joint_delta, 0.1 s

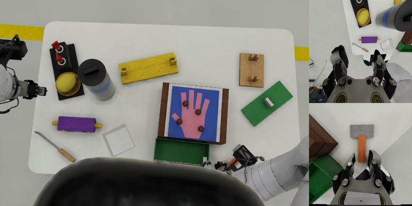R joints -17 -57 -58 -115 103 9 -81, 180 -274 21, 37 -35 -86, -69 -72 0, 39. L joints -72 -54 98 -121 -56 11 -23, 344 357 291, 18 0 -98, 1 -100 0, 77. Camera 170 -9 1092, 20 2 -98, 8 -100 0

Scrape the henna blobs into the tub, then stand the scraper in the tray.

R506484486510509485510461 L500500500500500500500501
